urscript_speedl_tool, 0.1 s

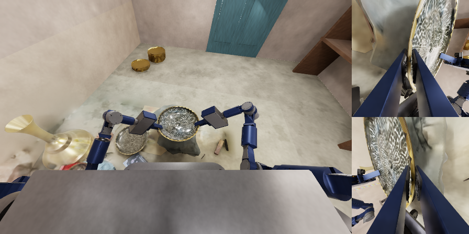R 145 638 405, -69 71 11, 70 70 -12, 8. L -98 635 381, 66 71 24, 67 -70 25, 8. Base. Camera 973, 1 81 59, 100 -1 0

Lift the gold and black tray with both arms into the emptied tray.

speedl(in_tool([0.010, -0.004, -0.003, 0.00, 0.03, -0.08]), a=5) # right
rq_move(183) # right
speedl(in_tool([0.009, -0.044, -0.005, 0.09, 0.01, 0.02]), a=5) # left
rq_move(255) # left
set_base([0.000, 0.000, 0.00])
